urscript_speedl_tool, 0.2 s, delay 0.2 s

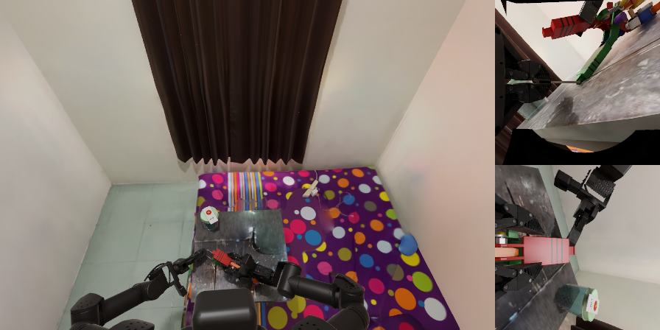R -77 1245 446, -81 42 40, 43 -2 90, 48. L -197 1283 502, 71 27 65, -58 75 32, 7. Camera 1335, 2 76 65, 100 -2 0

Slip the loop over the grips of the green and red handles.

speedl(in_tool([0.000, 0.000, 0.000, 0.00, 0.00, 0.00]), a=5) # right
rq_move(245) # right
speedl(in_tool([0.000, -0.002, 0.000, -0.01, 0.00, 0.00]), a=5) # left
rq_move(255) # left
